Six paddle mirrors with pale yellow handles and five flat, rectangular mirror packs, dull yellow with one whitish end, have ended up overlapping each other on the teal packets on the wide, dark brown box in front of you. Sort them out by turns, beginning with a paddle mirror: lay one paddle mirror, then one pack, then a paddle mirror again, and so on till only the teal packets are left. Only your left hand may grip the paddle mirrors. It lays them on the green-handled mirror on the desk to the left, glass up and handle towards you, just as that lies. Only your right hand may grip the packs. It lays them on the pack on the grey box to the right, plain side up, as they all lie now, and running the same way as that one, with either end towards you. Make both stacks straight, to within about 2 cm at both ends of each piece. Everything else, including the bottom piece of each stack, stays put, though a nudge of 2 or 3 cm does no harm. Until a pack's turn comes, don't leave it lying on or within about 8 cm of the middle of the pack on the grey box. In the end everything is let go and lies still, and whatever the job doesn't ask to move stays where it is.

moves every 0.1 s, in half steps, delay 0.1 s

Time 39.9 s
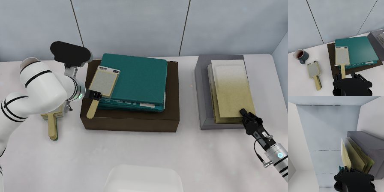C562 R581708353451505587502600496006e600668250 L463691357511591541597500474039e416647303

hold
R500504500 L502514501
R501508498 L502526504
R501518498 L502552507
R501524498499498502495 L504572511
R500518500 L503566505
R496508502 L503550503
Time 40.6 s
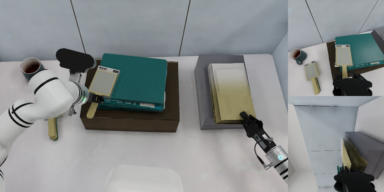C562 R583713352451505587503600495006e600668253 L463704359511591541597501474039e415652300

R494502500500500500522 L503530500
R497496500500500500522 L503518497
R501498498487500494517 L503510500500500500471
R503496500475502486500 L501508498500500500471
R512500492469502478500 L501504498500502500481
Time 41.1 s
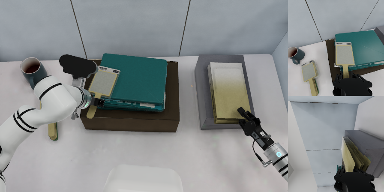C562 R580710354450513586506599488026e604663250 L464708359511590541597500474022e416655298

R519510487464502477500 L501502498498502499488
R520508489466502476500 L498492499498500499488
R519506487466502476500 L497482497500498500488
R525502477478500483500 L474468499500490500490
R532498469489500488500 L453462499500482500490
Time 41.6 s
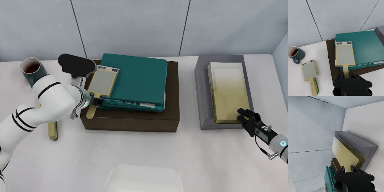C562 R583711350455544577522590461027e615645240 L462705359510591540597499477022e414655297

R537488448492502493500 L418486497502472501490e476508479
R542474433491502495500 L397512493502466501490e469524460
R541474440493502496500 L383550489499462502490
R529476454e494472461 L386568491500466500490
R515488476e493492475 L394588491500472500490
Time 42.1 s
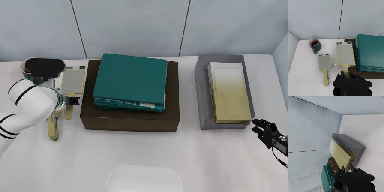C562 R590705339457550575525587457027e618634234 L440708358499590543600500503022e408658290

R505504488 L406598490499478502490
R500502497 L428598488497484500490
L444592491498488499490e510538448
L464564496500492500490e514530465
L481542494
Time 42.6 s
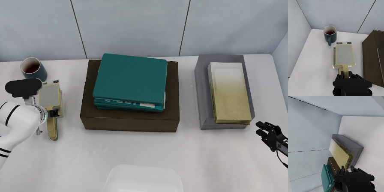C562 R591705336457550575525586457027e617633231 L420731356491591541598501519022e405666275

L497518500
L497506497
hold
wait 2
L500506500
L500510500
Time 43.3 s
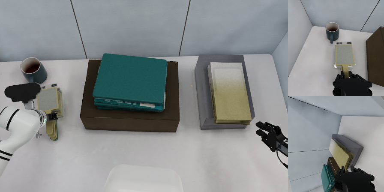C562 R591705336457550575525586456027e617633231 L418735356491591542598501520022e406668273

L498522496500502500490
L497528495
L495524493
L497516497500502500490
L500508500500502500518
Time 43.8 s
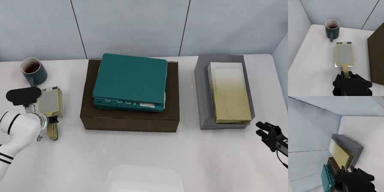C562 R591705336457550575525586456027e617633231 L418740355492590542598501519022e406669271

L500504500498500499518
L501500498500500500514
hold
hold
hold
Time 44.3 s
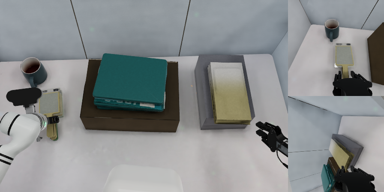C562 R591705336457550575525586456027e617633231 L418740356492590542598501518039e406669271

hold
L500492500
L500482500
L500452497
L498430490
L496416483
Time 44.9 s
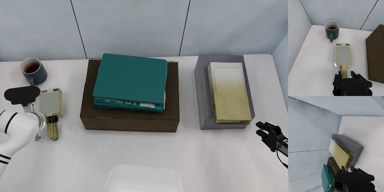C562 R591705336457550575525586456027e617633231 L418734354492591541598500518039e405668271

L495414475
L496434480e490490505
L496458486e498496506
L501482493
L502492501
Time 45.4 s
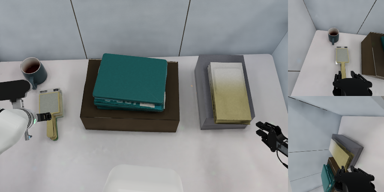C562 R591705336457550575525586456027e617633231 L418719349492591542598501518039e401665272

L497496503
L497496503
L499496502
hold
hold
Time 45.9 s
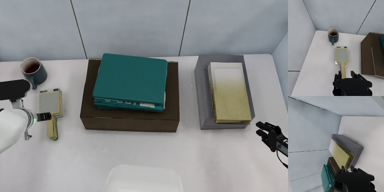C562 R591705336457550575525586456027e617633231 L418718349492591542598501518039e401665272

hold
hold
hold
hold
hold
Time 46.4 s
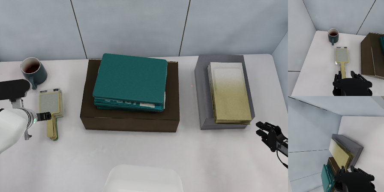C562 R591705336457550575525586456027e617633231 L418718349492590542598501518039e401665272

hold
hold
hold
hold
hold
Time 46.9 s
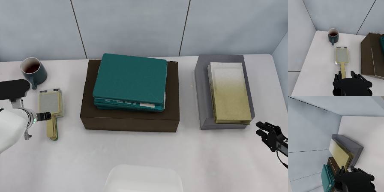C562 R591705336457550575525586456027e617633231 L418718349492590542598501518039e401665272

done
